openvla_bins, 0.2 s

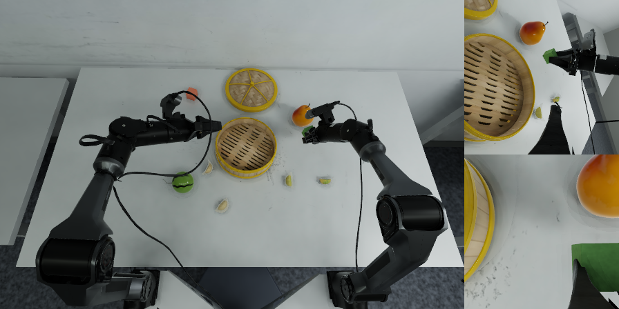R 277 -74 866, -24 -6 97, 91 -35 20, 27. L -56 -73 660, 84 -14 53, 53 -3 -85, 62. Camera 840, 2 -41 -91

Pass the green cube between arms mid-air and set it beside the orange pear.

131 128 132 127 131 134 0 128 128 128 128 128 128 159
